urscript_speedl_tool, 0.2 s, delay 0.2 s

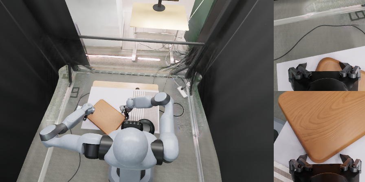R -109 1409 462, -32 94 -13, -35 1 94, 90. L -498 1398 468, -34 93 11, 23 -3 97, 90. Camera 1417, 2 88 48, 100 -3 0

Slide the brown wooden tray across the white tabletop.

speedl(in_tool([0.020, 0.010, 0.004, 0.10, 0.01, -0.25]), a=5) # right
rq_move(4) # right
speedl(in_tool([-0.009, -0.119, -0.005, 0.10, -0.07, -0.29]), a=5) # left
rq_move(0) # left
